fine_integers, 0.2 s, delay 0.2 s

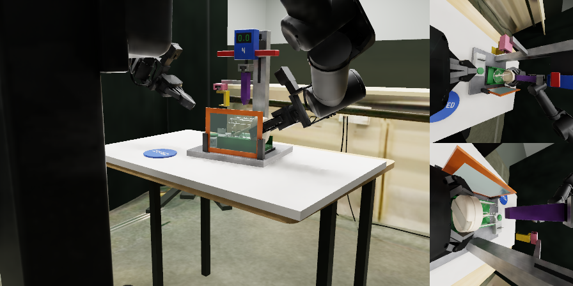R 334 -95 79, -15 86 -49, 98 17 -1, 84. L 303 154 146, 21 -79 -58, -97 -26 1, 0. Camera -553 -718 276, 73 65 -21, 67 -75 0
33412,-9547,7941,-14189,-16811,-8153,8351,30292,15443,14560,18963,-14439,9670,0

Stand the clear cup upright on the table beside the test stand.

33412,-9547,7940,-14170,-16808,-8169,6818,30092,15820,15184,18877,-14450,9743,0
